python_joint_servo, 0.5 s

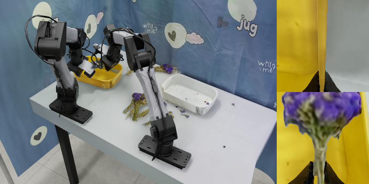R joints 54 138 119 -49 -9 -30, 305 235 55, 9 38 -92, 99 -10 5, 13. L joints 25 72 37 -44 -6 110, 193 336 50, 13 17 -98, -99 -6 -14, 5. Camera -685 -513 927, 66 38 -64, 50 -87 0
right.servo_j([0.941, 2.405, 2.071, -0.860, -0.156, -0.516])
right.gripper.move(0.013)
left.servo_j([0.428, 1.251, 0.653, -0.774, -0.108, 1.917])
left.gripper.move(0.005)

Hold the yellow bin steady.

right.servo_j([0.933, 2.455, 2.025, -0.788, -0.220, -0.533])
right.gripper.move(0.012)
left.gripper.move(0.002)
